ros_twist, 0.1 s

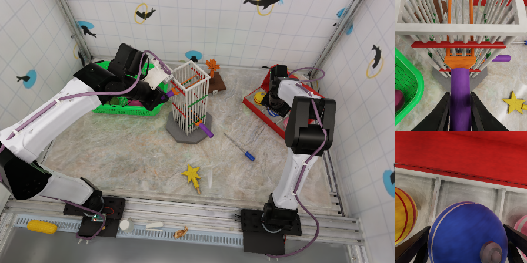R 462 -356 56, 32 -28 -90, -60 -80 4, 68. L 306 86 265, 46 -47 -75, -72 -70 0, 18. Camera -156 -47 829, 52 2 -85, 8 -100 2

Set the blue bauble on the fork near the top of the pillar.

right_twist: {linear: {x: -0.002, y: -0.004, z: -0.012}, angular: {x: 0.00, y: 0.00, z: 0.00}}
right_gripper: {position: 0.067}
left_twist: {linear: {x: 0.000, y: 0.000, z: 0.000}, angular: {x: 0.00, y: 0.00, z: 0.00}}
left_gripper: {position: 0.000}
